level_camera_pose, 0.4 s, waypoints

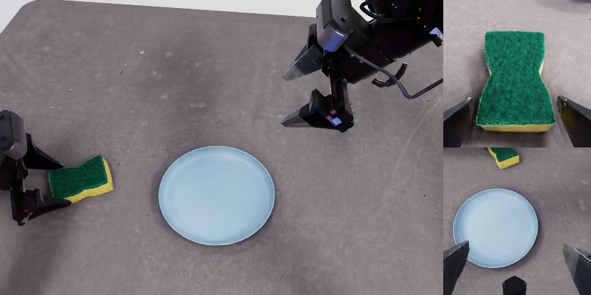R 97 390 400, -69 72 7, 11 1 99, 91. L -282 578 378, 64 72 26, 39 -2 -92, 81. Camera 599, 0 78 62, 100 0 0
R524597350431572507511501599091 L429645345564572526539498408081

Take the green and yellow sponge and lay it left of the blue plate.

R524598350432573507511500599092 L429645344564572526540497408092
